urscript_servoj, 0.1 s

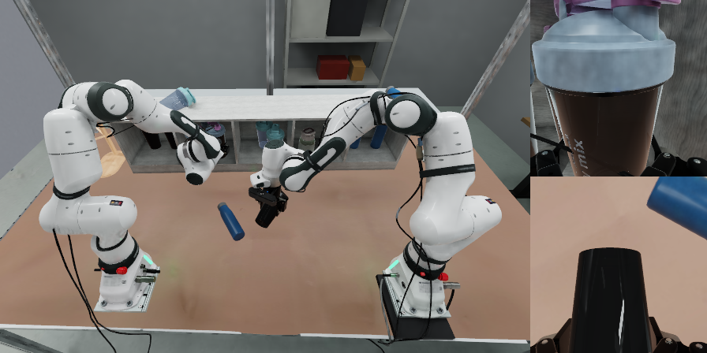R joints 18 38 44 -116 -31 140 -71, 261 1 56, -11 6 -99, 47 88 0, 77. L joints 4 27 -33 -134 156 118 -159, 624 272 155, 97 -11 -22, -11 -99 2, 77. Camera -441 -3 967, 71 2 -70, 2 -100 -1
servoj([0.3091, 0.6671, 0.7651, -2.0331, -0.5473, 2.4512, -1.2358]) # right
rq_move(33) # right
servoj([0.0633, 0.4755, -0.5676, -2.3451, 2.7166, 2.0520, -2.7712]) # left
rq_move(32) # left

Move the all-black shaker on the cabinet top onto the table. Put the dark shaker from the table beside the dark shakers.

servoj([0.3432, 0.7122, 0.7402, -1.9977, -0.5559, 2.4612, -1.2109]) # right
rq_move(149) # right
servoj([0.0590, 0.5190, -0.5580, -2.2909, 2.7260, 2.0851, -2.7172]) # left
rq_move(147) # left
